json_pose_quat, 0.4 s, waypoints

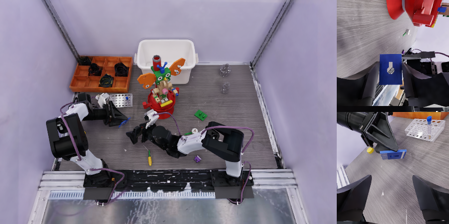R 216 162 120, 62 77 -14, 68 -61 -41, 86. L 277 231 102, 30 -82 -50, 10 -49 87, 45. Camera -171 7 968, 49 -1 -87, -1 -100 0
{"right": {"position": [0.216, 0.162, 0.120], "rotation": [0.402, -0.735, -0.177, -0.516], "gripper": 0.086}, "left": {"position": [0.277, 0.231, 0.102], "rotation": [0.490, 0.857, 0.121, 0.104], "gripper": 0.045}}

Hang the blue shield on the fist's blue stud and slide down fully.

{"right": {"position": [0.216, 0.163, 0.119], "rotation": [0.402, -0.734, -0.179, -0.517]}, "left": {"position": [0.262, 0.212, 0.111], "rotation": [0.545, 0.824, 0.154, 0.035], "gripper": 0.030}}
